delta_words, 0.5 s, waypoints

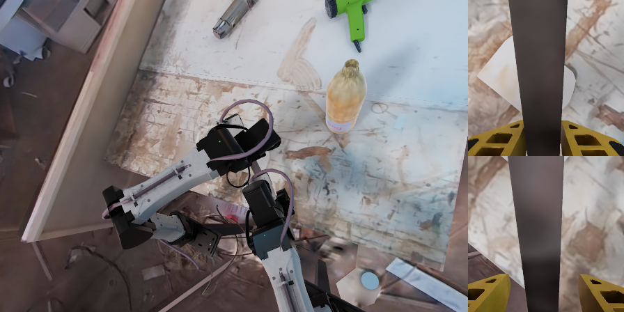R -129 744 68, -16 90 41, 93 0 36, 48. L -185 681 209, -15 91 39, 93 0 36, 22. Camera 833, -30 92 26, 95 31 0

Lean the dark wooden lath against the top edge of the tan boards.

R right 5 up 42 near 12 cw 2 open 1 L left 12 up 5 away 3 tipaway 1 ccw 1 tipleft 1 close 22
